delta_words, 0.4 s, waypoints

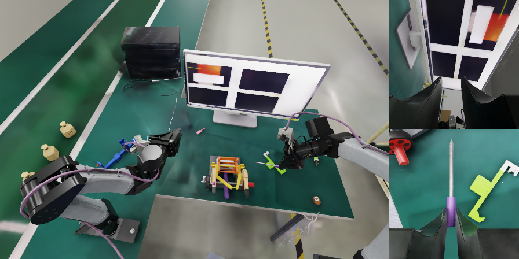R 348 776 416, -67 73 16, 44 21 87, 10. L -66 668 493, 21 9 97, -7 -99 10, 24. Camera 869, 0 79 61, 100 0 0

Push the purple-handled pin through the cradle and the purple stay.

R left 51 down 38 near 6 tipaway 2 ccw 18 tipleft 17 close 10 L right 0 tipaway 0 close 1
